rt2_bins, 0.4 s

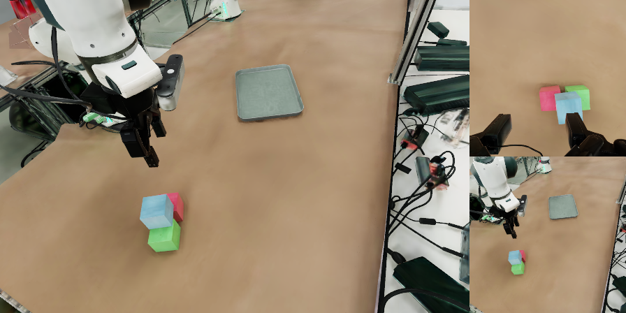R 489 -281 259, -4 -1 -100, 41 -91 0, 64. Camera 838 -534 642, -35 56 -75, 90 41 -12

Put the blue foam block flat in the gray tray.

0 120 87 72 129 126 139 0
